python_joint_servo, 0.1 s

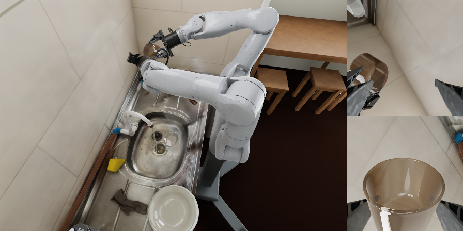R joints -71 68 71 -122 -64 15 -27, 434 -221 408, 82 46 -34, -57 68 -47, 67. L joints 94 87 -111 -102 42 17 29, 450 -109 460, 52 -79 -32, 80 33 50, 82. Camera 156 585 1024, 12 -57 -81, -98 -19 0
right.servo_j([-1.235, 1.190, 1.240, -2.136, -1.113, 0.259, -0.473])
right.gripper.move(0.067)
left.servo_j([1.639, 1.523, -1.941, -1.786, 0.734, 0.294, 0.514])
left.gripper.move(0.082)

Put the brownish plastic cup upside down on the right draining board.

right.gripper.move(0.026)
left.servo_j([1.707, 1.504, -1.976, -1.739, 0.689, 0.219, 0.564])
